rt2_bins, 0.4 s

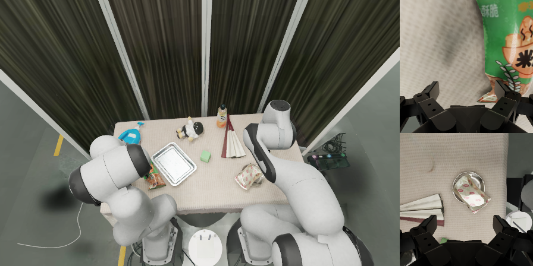R 328 -254 303, -2 -2 -100, -100 0 2, 85. L 251 390 47, -23 -14 -96, 55 -84 -1, 85. Camera -158 32 1224, 53 1 -85, 1 -100 -1

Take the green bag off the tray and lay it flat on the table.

0 128 128 128 128 128 128 0 139 106 136 128 129 129 0
